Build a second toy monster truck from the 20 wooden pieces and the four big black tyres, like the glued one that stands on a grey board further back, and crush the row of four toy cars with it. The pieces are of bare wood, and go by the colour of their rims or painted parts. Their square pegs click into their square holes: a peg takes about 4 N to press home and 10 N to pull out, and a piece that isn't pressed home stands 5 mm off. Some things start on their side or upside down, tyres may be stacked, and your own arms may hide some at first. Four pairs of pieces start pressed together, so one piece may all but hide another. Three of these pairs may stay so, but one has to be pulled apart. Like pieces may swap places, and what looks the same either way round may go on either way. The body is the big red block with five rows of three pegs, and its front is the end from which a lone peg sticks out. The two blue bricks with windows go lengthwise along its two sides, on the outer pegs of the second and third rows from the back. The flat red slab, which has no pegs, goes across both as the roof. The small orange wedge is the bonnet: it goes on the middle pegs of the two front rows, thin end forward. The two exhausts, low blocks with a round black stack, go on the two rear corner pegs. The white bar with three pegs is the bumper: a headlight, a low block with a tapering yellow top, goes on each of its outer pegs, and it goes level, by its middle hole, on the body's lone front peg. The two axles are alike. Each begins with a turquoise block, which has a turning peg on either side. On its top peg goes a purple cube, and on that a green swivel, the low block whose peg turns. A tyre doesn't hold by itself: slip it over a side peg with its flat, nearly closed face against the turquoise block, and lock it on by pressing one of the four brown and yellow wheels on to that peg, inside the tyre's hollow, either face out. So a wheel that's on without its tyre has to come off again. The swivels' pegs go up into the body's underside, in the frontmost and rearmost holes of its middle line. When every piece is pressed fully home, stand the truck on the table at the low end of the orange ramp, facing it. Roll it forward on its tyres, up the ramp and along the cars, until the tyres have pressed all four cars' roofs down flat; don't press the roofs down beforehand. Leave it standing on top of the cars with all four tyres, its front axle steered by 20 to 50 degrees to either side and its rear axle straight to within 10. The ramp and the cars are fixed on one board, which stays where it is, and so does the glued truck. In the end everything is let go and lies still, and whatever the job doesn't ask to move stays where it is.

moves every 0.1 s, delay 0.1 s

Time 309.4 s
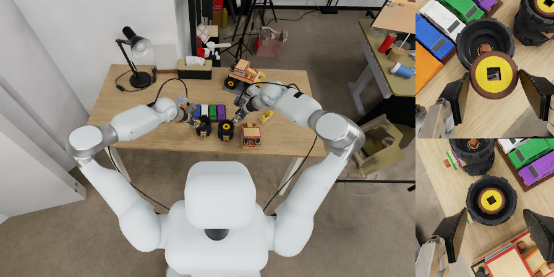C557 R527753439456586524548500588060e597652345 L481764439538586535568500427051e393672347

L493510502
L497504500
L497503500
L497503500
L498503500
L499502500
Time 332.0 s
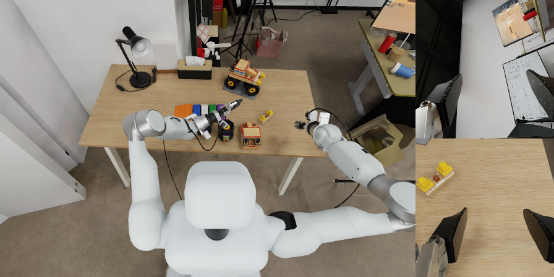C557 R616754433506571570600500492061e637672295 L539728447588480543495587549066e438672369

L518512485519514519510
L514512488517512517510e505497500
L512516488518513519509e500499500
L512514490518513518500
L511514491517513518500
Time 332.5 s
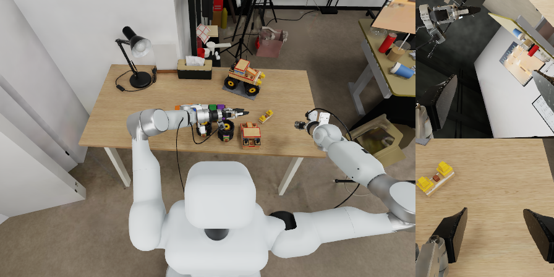C557 R616754433506571570600500492061e637672295 L547738438599504515485562577076e442670369

L507517492516512519500e511491497
L502518496515510518500e504493497
L503512498514509515500
L503512498513509515500
L500514499512508516500e506493497
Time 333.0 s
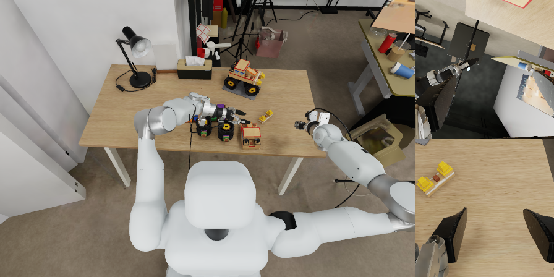C557 R616754433506571570600500492061e637672295 L550748434594534501487534593077e450666368

L497515502511507515506e500495498
L501509501510506512506
L501512500511507514506
L500514499511507515500e499497499
L501512500511507513500e496500500
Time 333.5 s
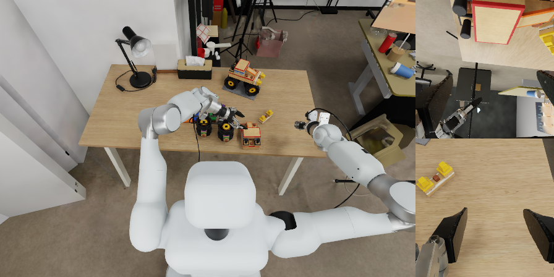C557 R616754433506571570600500492061e637672295 L547758434580560499493511599084e453663366

L502510499510507512500
L503504499505504507500
L505498499e498501501
L502497500
L502498500
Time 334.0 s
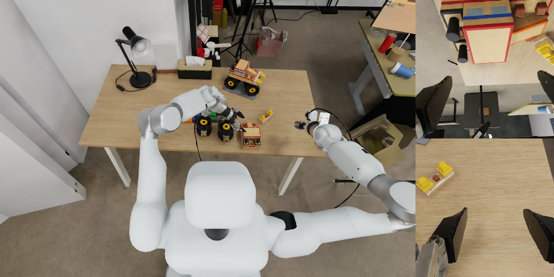C557 R616754433506571570600500492061e637672295 L547762434570571501499500600085e453663366

hold
hold
hold
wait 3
L502504499
L503509499
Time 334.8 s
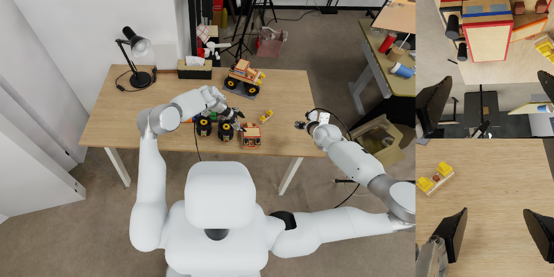C557 R616754433506571570600500492061e637672295 L547762434571571501499500600085e452664367

L508519499e492519509
L511526499e491528512
L515526498
L515525499
L515522500e500526508
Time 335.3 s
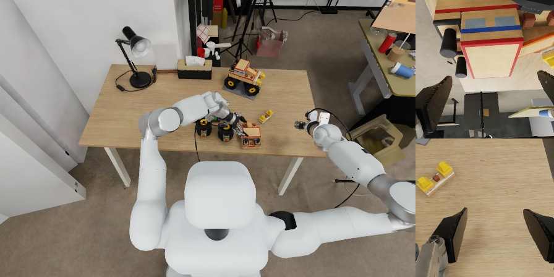C557 R616754433506571570600500492061e637672295 L552772434571571501499500600085e451673370

L516518500e496528508
L515510500
L511507501
L505504501500500500466
L502501501500500500466e495507501
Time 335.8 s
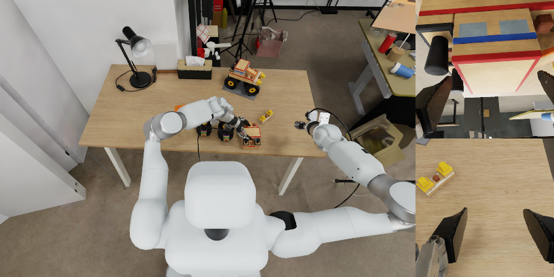C557 R616754433506571570600500492061e637672295 L558780434571571500499500600080e452682373

L500499501501500500475e494505501
L501499500500499499489
L501499500500500499489
L501499500500500499489
hold
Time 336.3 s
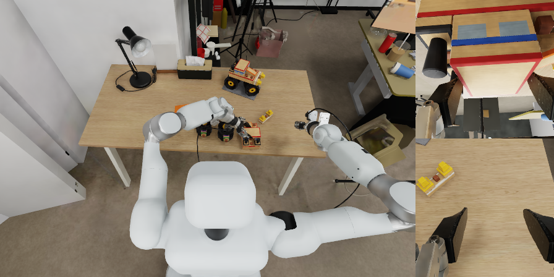C557 R616754433506571570600500492061e637672295 L558780434571571501499500600063e451683373

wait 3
L501493500
L501487500
L504480502500490500490
L508474504501479500490e473489496
L512482498500473500490e470500498
